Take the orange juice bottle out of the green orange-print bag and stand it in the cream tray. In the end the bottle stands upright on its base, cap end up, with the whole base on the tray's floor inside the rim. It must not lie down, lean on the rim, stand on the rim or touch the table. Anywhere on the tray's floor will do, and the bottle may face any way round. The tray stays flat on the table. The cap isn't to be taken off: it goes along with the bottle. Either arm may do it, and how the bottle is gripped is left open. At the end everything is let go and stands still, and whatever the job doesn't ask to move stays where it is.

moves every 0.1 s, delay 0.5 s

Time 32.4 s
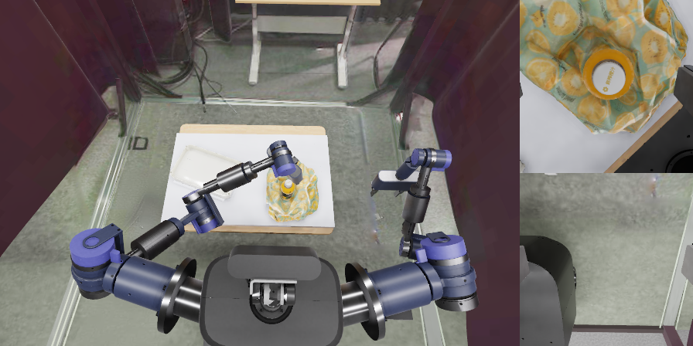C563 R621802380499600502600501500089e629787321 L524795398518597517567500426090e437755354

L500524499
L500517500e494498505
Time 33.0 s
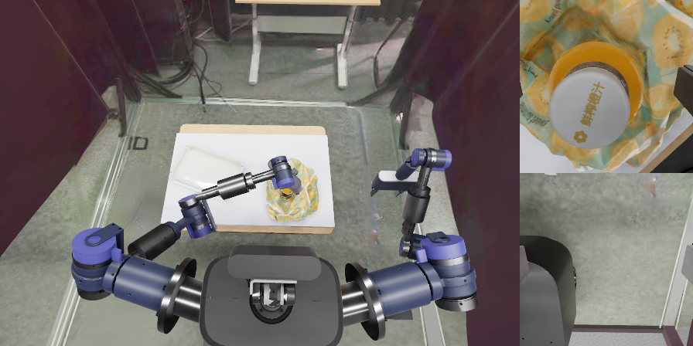C563 R621802380499600502600501500089e629787321 L526816397519597517568500426090e432760352

hold
L500500500500500500483
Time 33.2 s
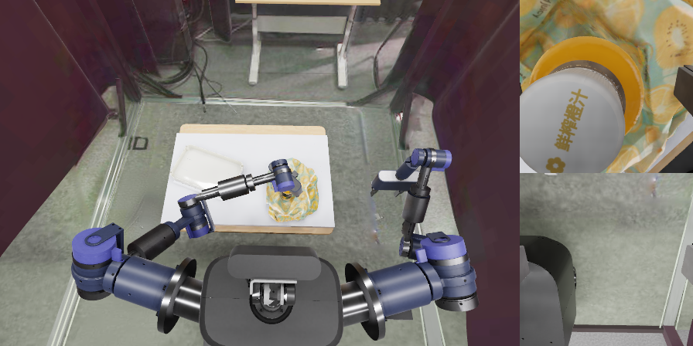C563 R621802380499600502600501500089e629787321 L526820397519597517567500426090e431760352

L499500501500500500482
L499500501500500500460
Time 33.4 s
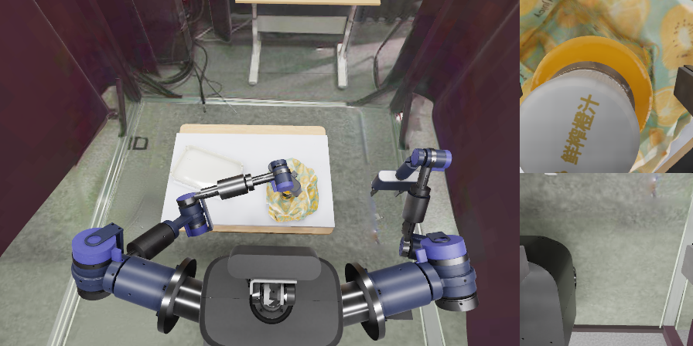C563 R621802380499600502600501500089e629787321 L526821397519597517567500426090e430760353

L500500500500500500460e498496505
L500500500500500500460e499496504
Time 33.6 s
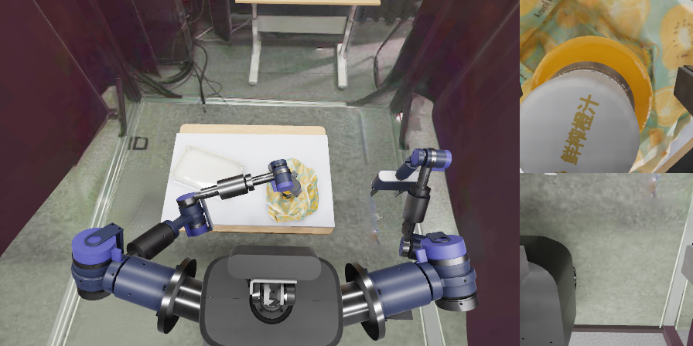C563 R621802380499600502600501500089e629787321 L526821397519597517567500426090e430760353

L499500501500500500460
L500500500500500500460
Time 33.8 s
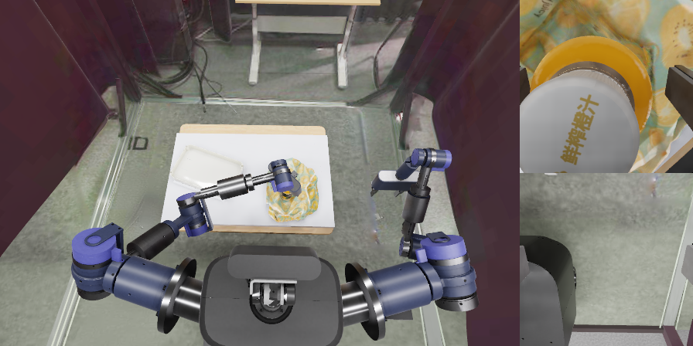C563 R621802380499600502600501500089e629787321 L526821397519597517567500426077e430760353

L500491500
L500481500
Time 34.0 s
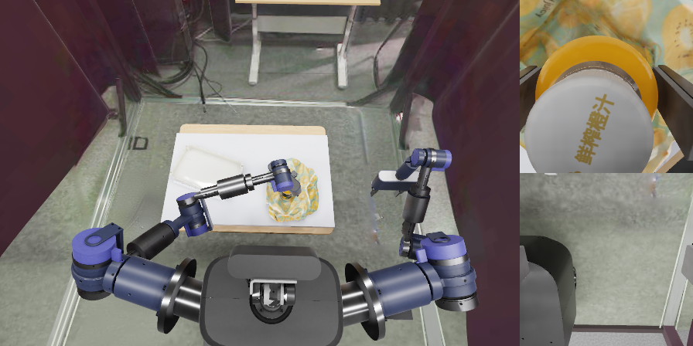C563 R621802380499600502600501500089e629787321 L525821397519597517567500426061e430760353

L500466501
L500456501e501477518
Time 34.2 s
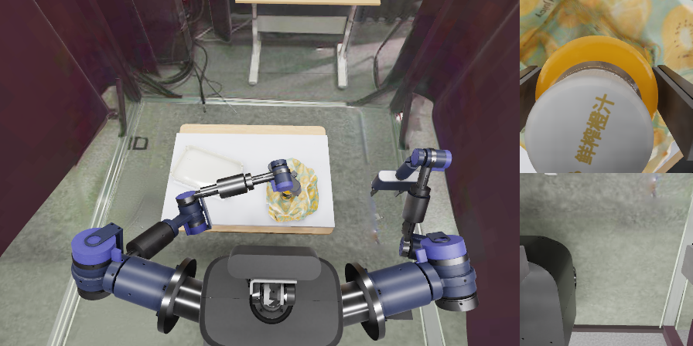C563 R621802380499600502600501500089e629787321 L525821397519597517567500426060e430759354

L500445502e501470521
L498438503
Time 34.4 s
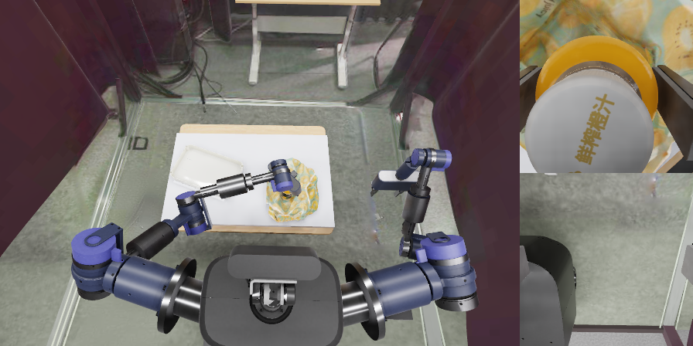C563 R621802380499600502600501500089e629787321 L525820397519597517567500426060e430759354

L480447508
L462458513
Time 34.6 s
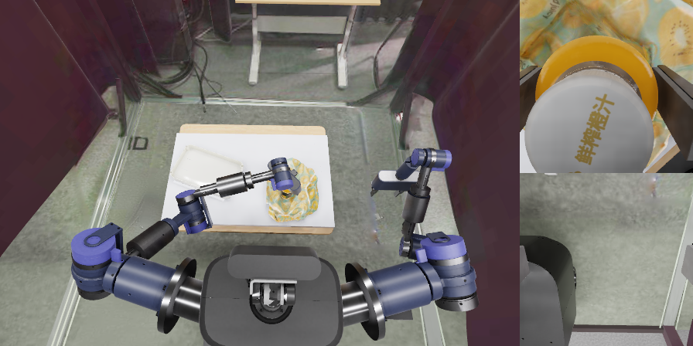C563 R621802380499600502600501500089e629787321 L525816397519597517567500426060e430757356

L447481518
L442496519
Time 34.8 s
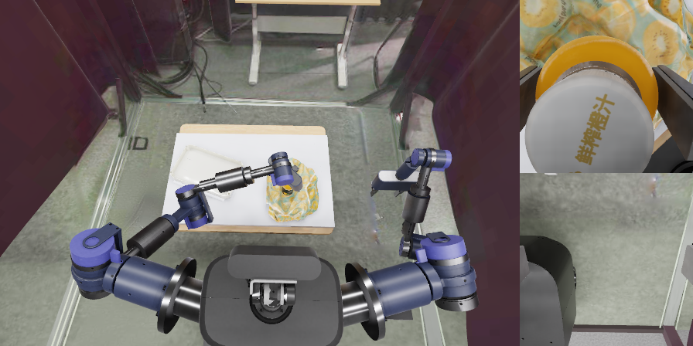C563 R621802380499600502600501500089e629787321 L525805397519597516567500426060e430752359

L438504519
L438504519
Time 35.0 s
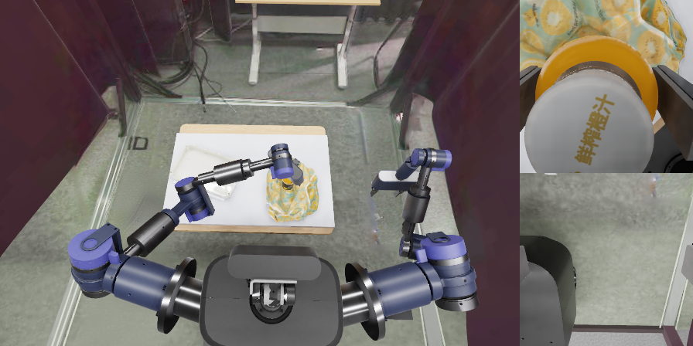C563 R621802380499600502600501500089e629787321 L524793398519597517567500426060e430747363

L438504519
L438503519500500501490
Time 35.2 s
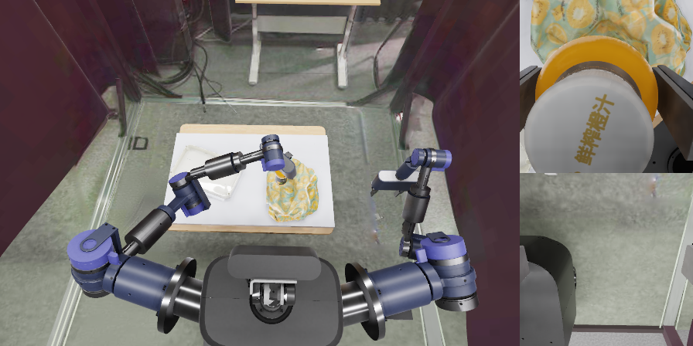C563 R621802380499600502600501500089e629787321 L515786401519597517567500426060e423746366

L439503519
L439504519
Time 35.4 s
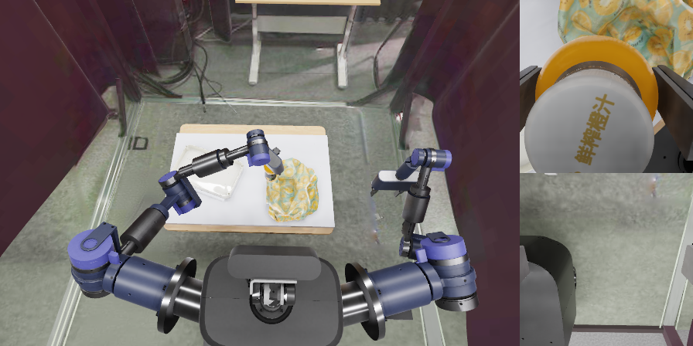C563 R621802380499600502600501500089e629787321 L502786405519597517567500426060e413749368

L439504519
L439504518e460507489
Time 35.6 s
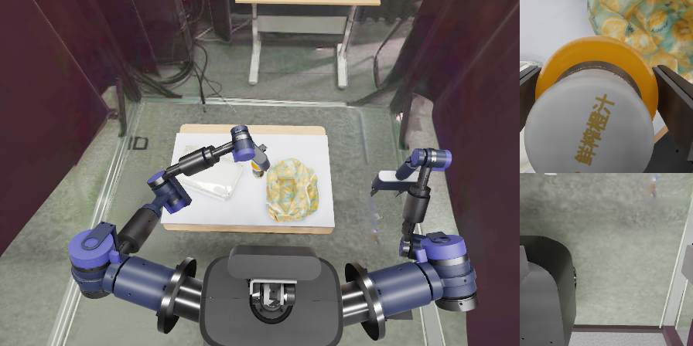C563 R621802380499600502600501500089e629787321 L489786409519597517567500426060e403751369

L439509518e463508486
L441514518
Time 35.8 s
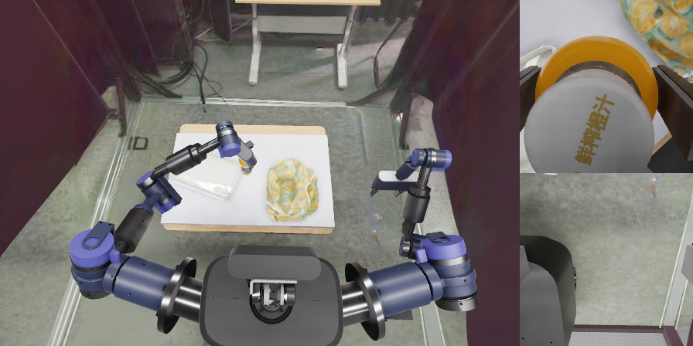C563 R621802380499600502600501500089e629787321 L477787413518597517567501425060e393752369

L449521515
L456527513
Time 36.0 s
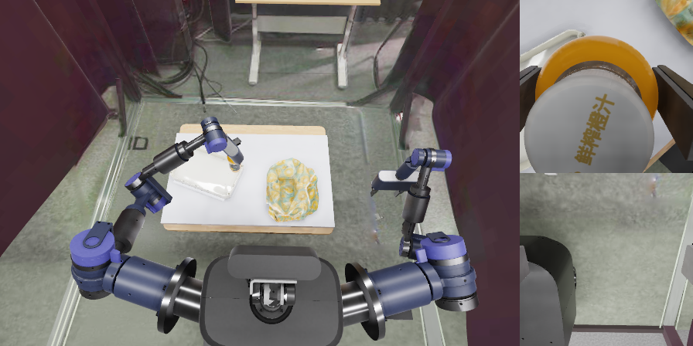C563 R621802380499600502600501500089e629787321 L464788418518597517567501425060e383753368

L470531508
L483531504
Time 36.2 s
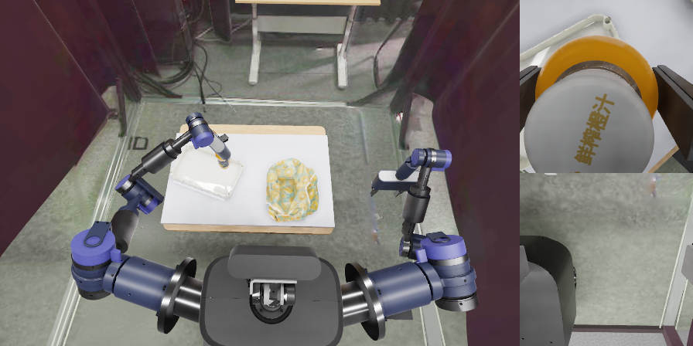C563 R621802380499600502600501500089e629787321 L451788422518597517566501425060e374754365

L492526502
L497520500
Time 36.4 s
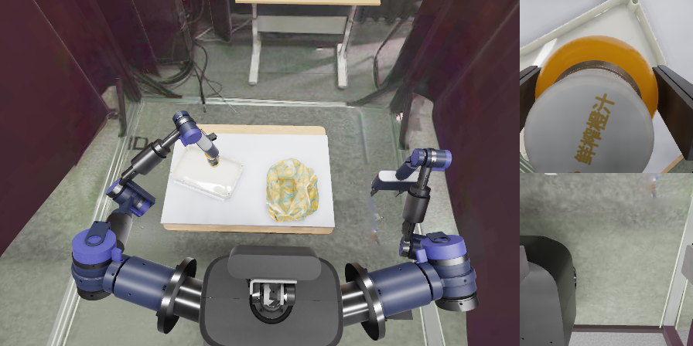C563 R621802380499600502600501500089e629787321 L439792426518597517567501425060e367755362

L499510500
L500503500e504503499
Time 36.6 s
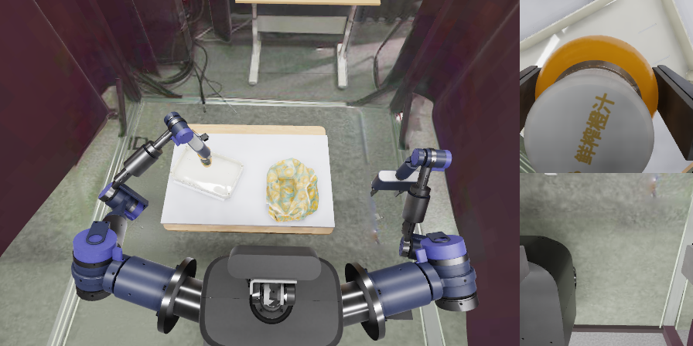C563 R621802380499600502600501500089e629787321 L431798428518597517567501426060e361757359

Le504502500
hold
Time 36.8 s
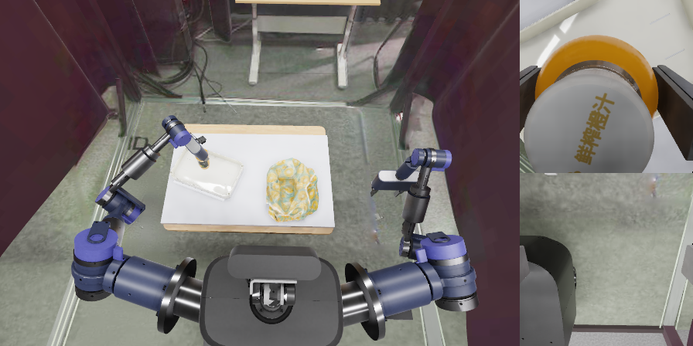C563 R621802380499600502600501500089e629787321 L429804429518597517567500426060e359759356

hold
hold
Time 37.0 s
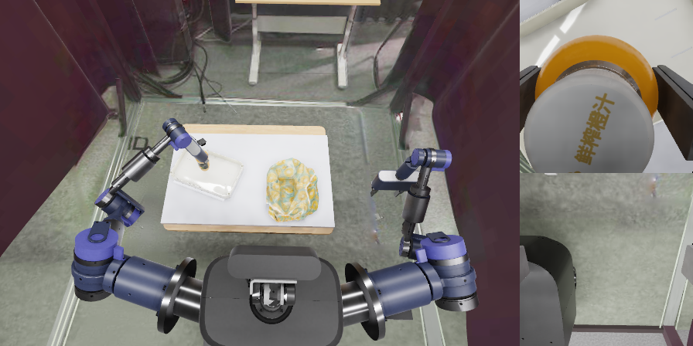C563 R621802380499600502600501500089e629787321 L428808429518597516567500426060e358760355

hold
hold
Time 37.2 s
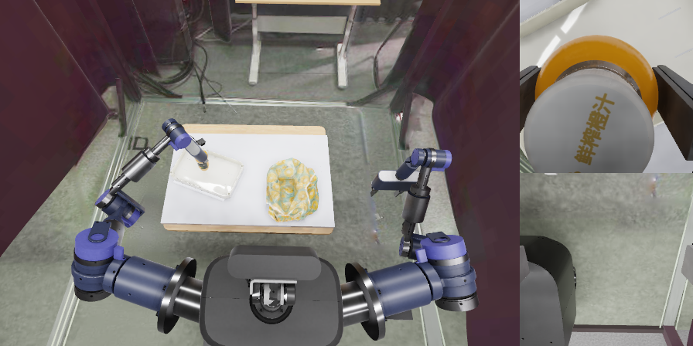C563 R621802380499600502600501500089e629787321 L427808429518597517567501426060e358760355

L500506500
L500512500
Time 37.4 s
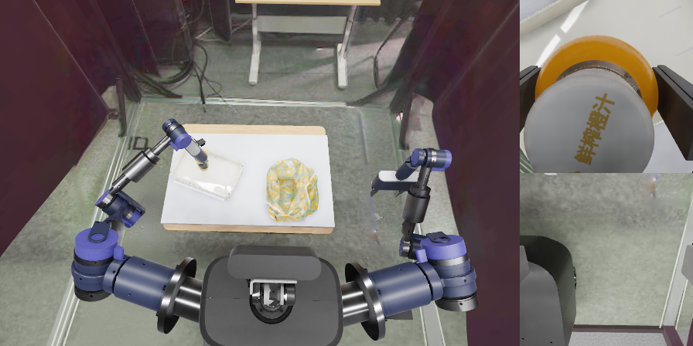C563 R621802380499600502600501500089e629787321 L427808429518597517567501426060e359761355

L500515499
L500516499
L500514500
L500512500
L500509500
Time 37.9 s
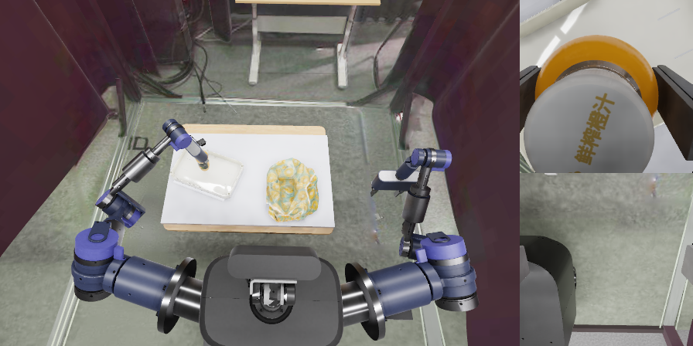C563 R621802380499600502600501500089e629787321 L428809429518597517567500426060e359761354

L500508500
L500506500
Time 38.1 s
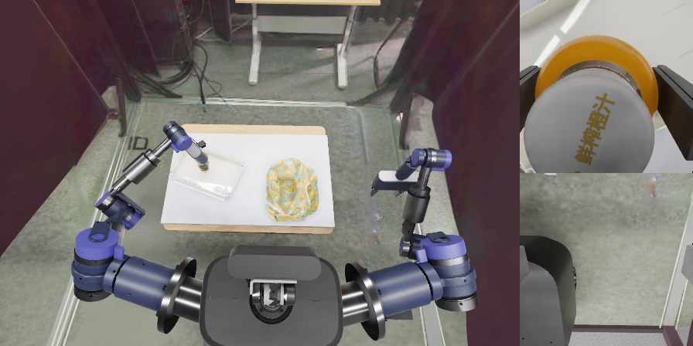C563 R621802380499600502600501500089e629787321 L427813429518597517567500426060e358762353

L500504500
L500502500
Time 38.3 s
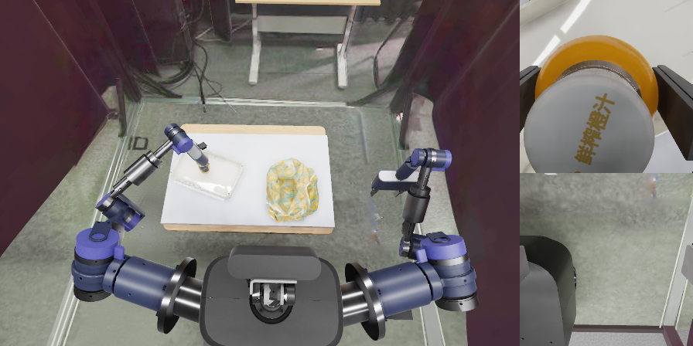C563 R621802380499600502600501500089e629787321 L427816429518597517567500426060e358763352

hold
hold
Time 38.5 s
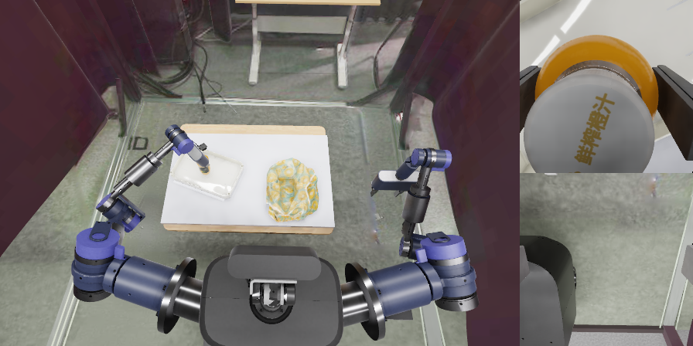C563 R621802380499600502600501500089e629787321 L428818429518597517567500426060e358763352

hold
L499502500
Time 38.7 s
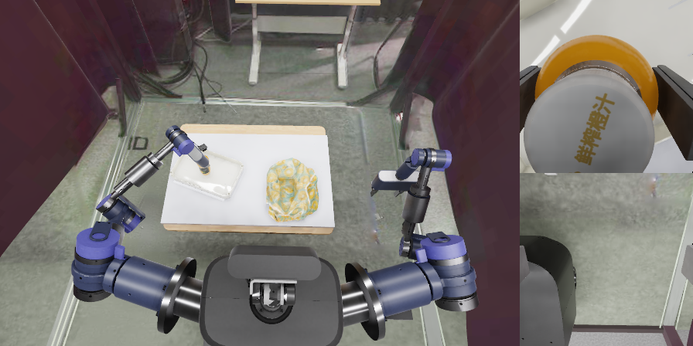C563 R621802380499600502600501500089e629787321 L428819429518597517567500426060e359764352

L499502500
L500503500
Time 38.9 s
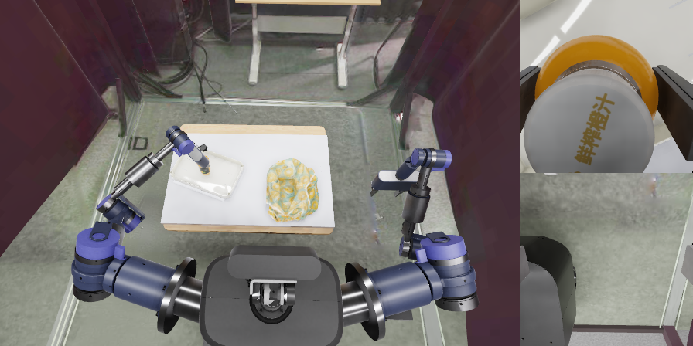C563 R621802380499600502600501500089e629787321 L428819429518597517567500426060e359764352

L500503500
L500502500
L500502500
L500503500
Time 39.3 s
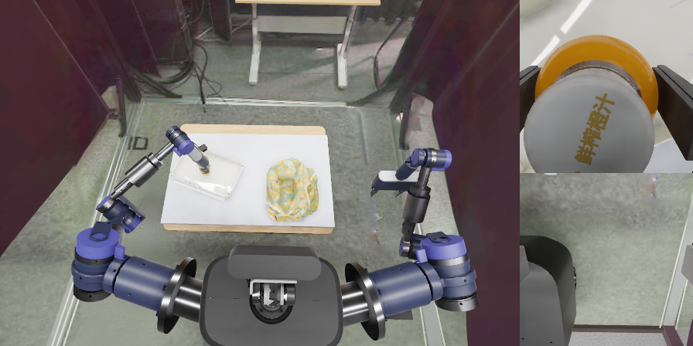C563 R621802380499600502600501500089e629787321 L428819429518597517567500426060e359764351

L500503500
L500500500
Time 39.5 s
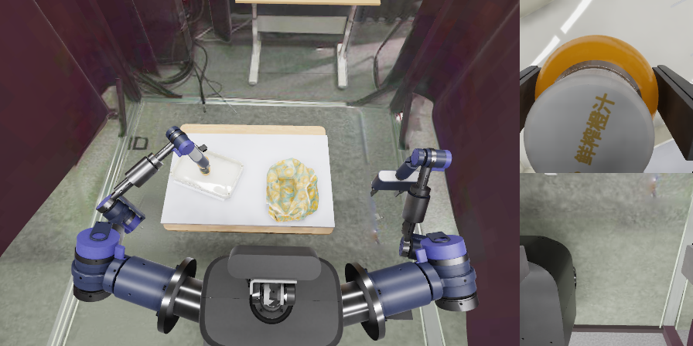C563 R621802380499600502600501500089e629787321 L427820429518597517567500426060e359764351

L500500500
hold
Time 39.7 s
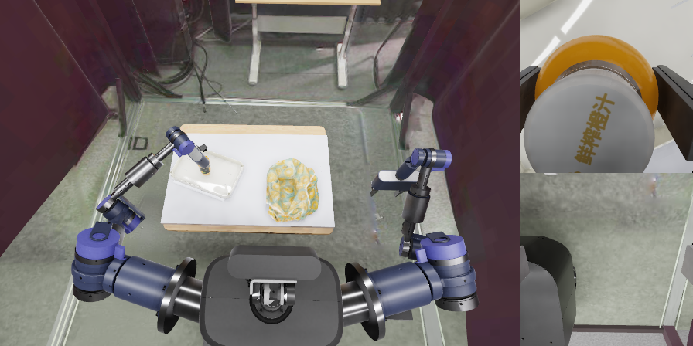C563 R621802380499600502600501500089e629787321 L428820429518597517567500426060e359764351

L500500499
L500499499
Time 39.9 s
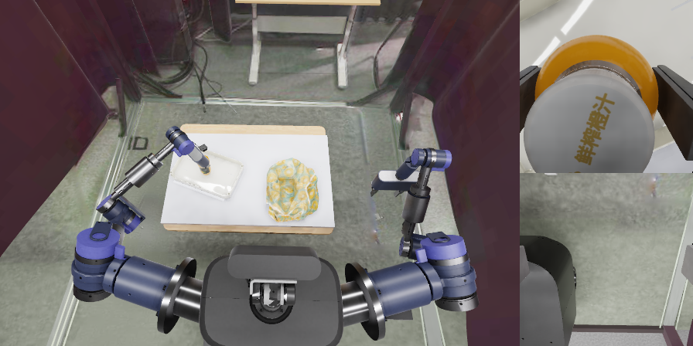C563 R621802380499600502600501500089e629787321 L428820430518597517567500426060e359764351

hold
L500500500500500500531
L500500500500500500531
L500500500500500500522
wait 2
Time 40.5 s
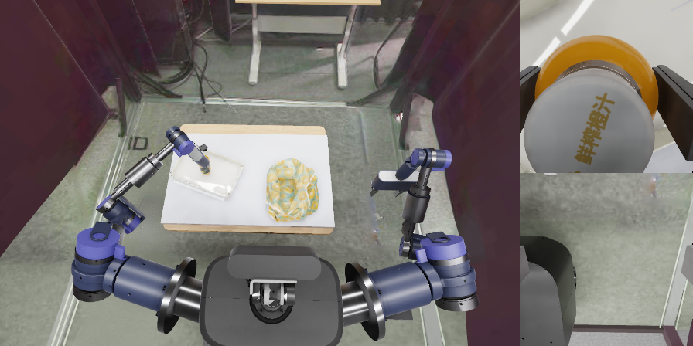C563 R621802380499600502600501500089e629787321 L428820430519597517567500426060e359764351

hold
hold
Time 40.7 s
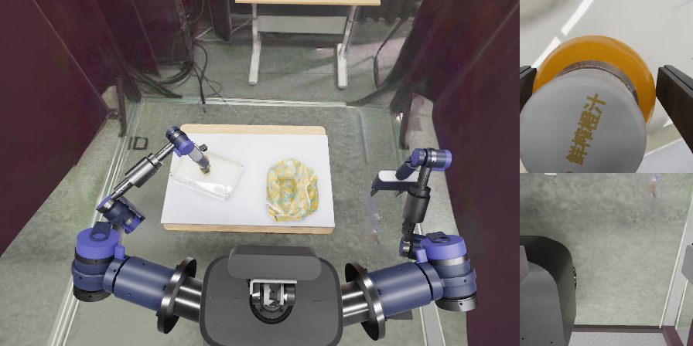C563 R621802380499600502600501500089e629787321 L428820430519597517567500426079e359764351

L500489500
L500479500
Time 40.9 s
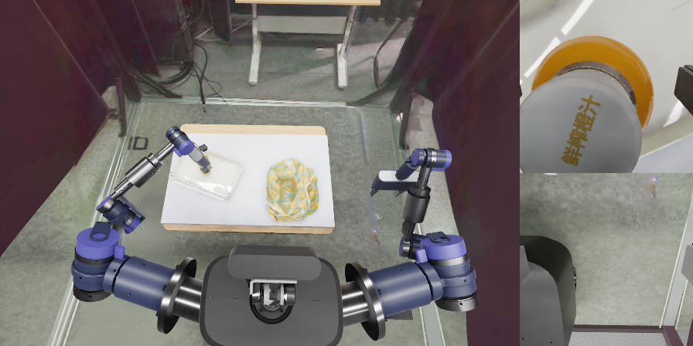C563 R621802380499600502600501500089e629787321 L428820430519597517567500426090e359764351

L500465501
L500455501
L500456501
L500460501
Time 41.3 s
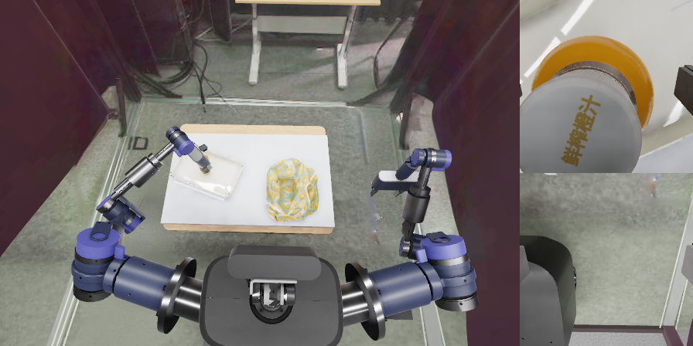C563 R621802380499600502600501500089e629787321 L428819429518597517567501426090e359764351

L500469500
L500476501
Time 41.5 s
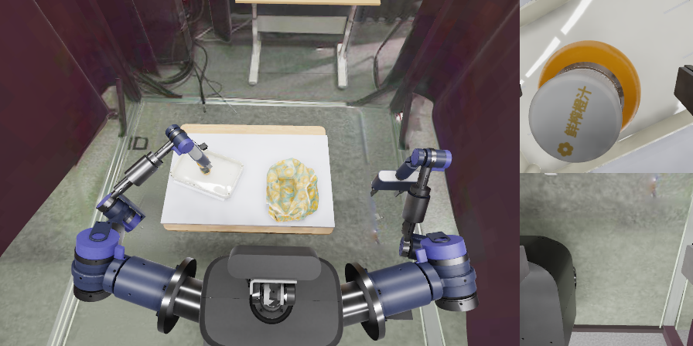C563 R621802380499600502600501500089e629787321 L428814429518597517566501425090e359762353

L500488501e505499503
L500496501e504502500
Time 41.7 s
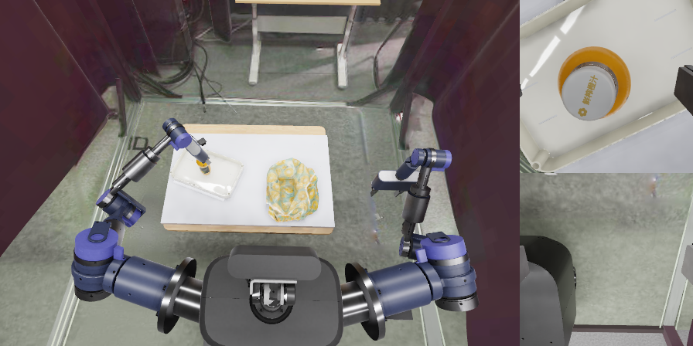C563 R621802380499600502600501500089e629787321 L428805429518597517567500425090e359760356

hold
hold
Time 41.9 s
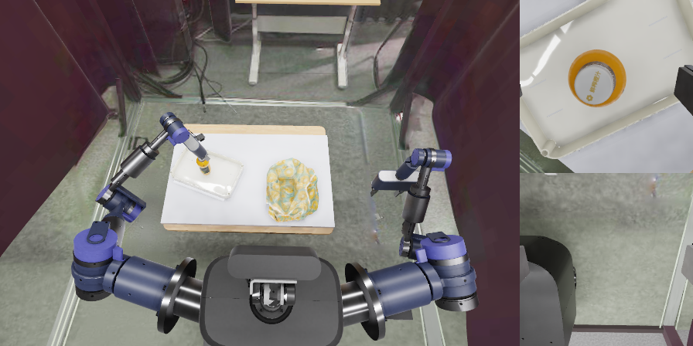C563 R621802380499600502600501500089e629787321 L428797429518597517567501425090e359757358

hold
hold
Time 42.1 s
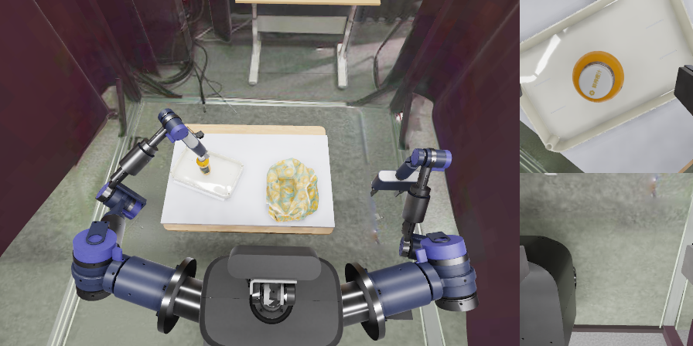C563 R621802380499600502600501500089e629787321 L428793429518597517567501426090e360756360

hold
hold
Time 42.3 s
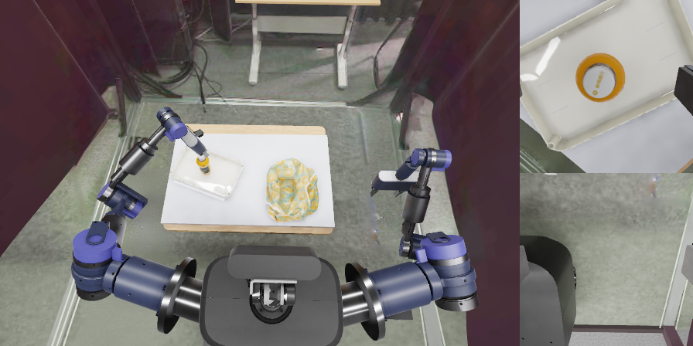C563 R621802380499600502600501500089e629787321 L428792430519597518567500426090e360756360

hold
hold
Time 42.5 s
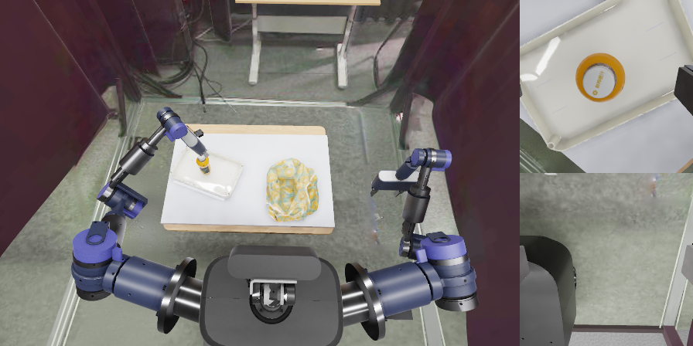C563 R621802380499600502600501500089e629787321 L428792430519597518567500426090e360756360

hold
hold
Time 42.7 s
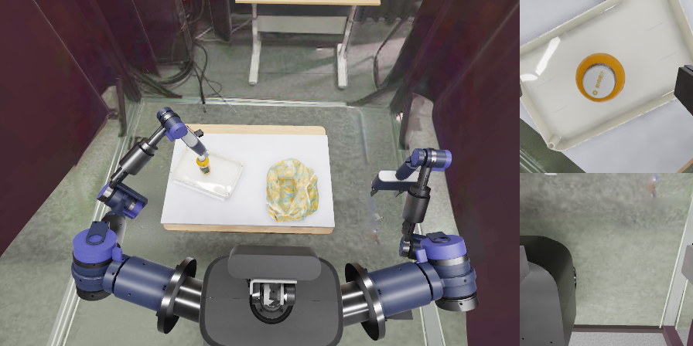C563 R621802380499600502600501500089e629787321 L428792430519597518567500426090e360756360

hold
hold
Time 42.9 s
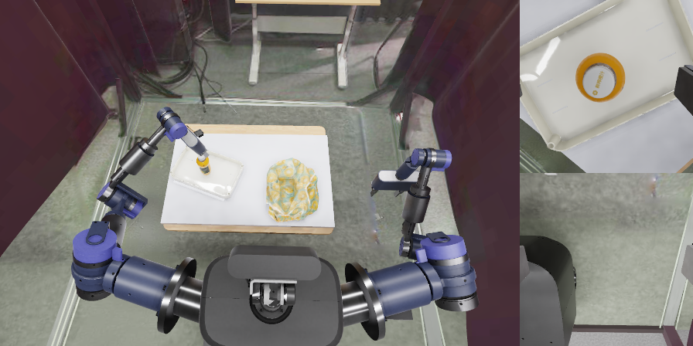C563 R621802380499600502600501500089e629787321 L428792430519597518567500426090e360756360

hold
hold
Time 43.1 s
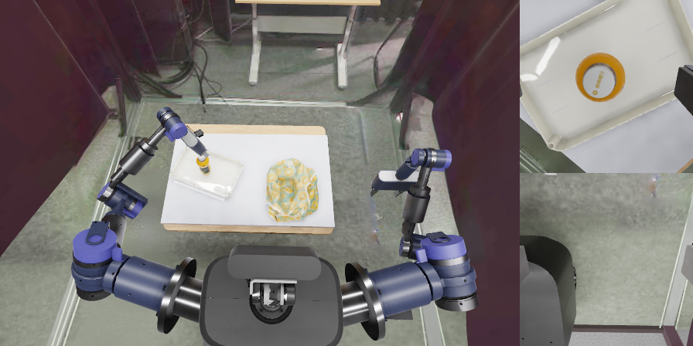C563 R621802380499600502600501500089e629787321 L428792430519597517567500426090e360756360

done
